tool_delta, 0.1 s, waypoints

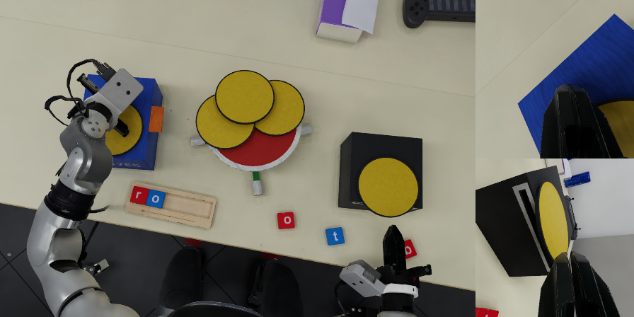R 263 725 48, 9 22 97, 28 -94 19, 3. L -228 735 313, 5 67 74, 67 52 -52, 0. Camera 846, 0 97 24, 100 0 0

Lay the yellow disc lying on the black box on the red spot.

R495486493490505487509 L499499500500500500500
